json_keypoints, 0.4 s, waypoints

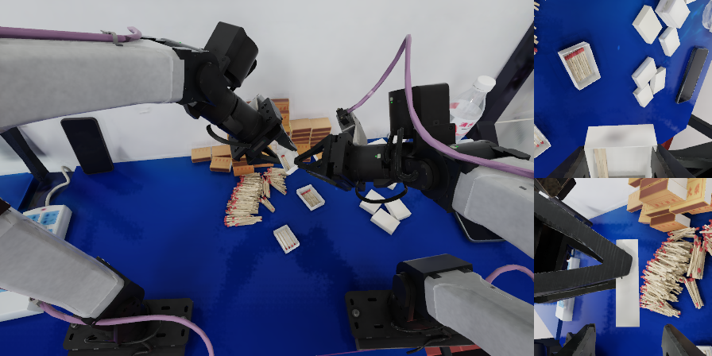R 217 -77 167, 40 78 -48, 19 -58 -80, 36. L 254 -38 162, 3 -65 -75, 21 -73 65, 33. Camera -84 -5 540, 60 0 -80, -3 -100 -2
{"right": {"points": [169.6, -171.1, 224.0, 212.2, -60.7, 189.3, 222.7, -93.1, 144.7]}, "left": {"points": [250.0, 40.3, 252.8, 259.5, -57.6, 179.3, 248.5, -18.9, 145.2]}}

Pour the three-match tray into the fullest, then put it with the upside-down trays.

{"right": {"points": [176.1, -161.3, 218.8, 222.0, -53.1, 182.4, 232.0, -85.0, 140.1]}, "left": {"points": [250.4, 40.0, 253.1, 259.3, -57.3, 178.9, 248.7, -19.2, 145.6]}}
